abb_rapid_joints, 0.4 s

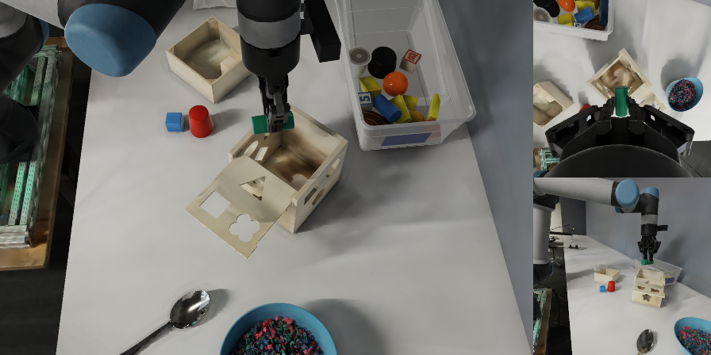R joints -208 -78 84 -100 -97 -35, 573 -190 225, 2 -14 -99, 12 -98 14, 25. Camera 542 -604 841, 2 45 -89, 100 -6 -1
MoveAbsJ [-208.4,-78.5,84.3,-100.5,-96.6,-35.4], vmax, fine, tool0;
g_MoveTo 25.4;

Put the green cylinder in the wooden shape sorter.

MoveAbsJ [-206.3,-69.0,96.4,-127.2,-104.4,-35.0], vmax, fine, tool0;
g_MoveTo 0.1;
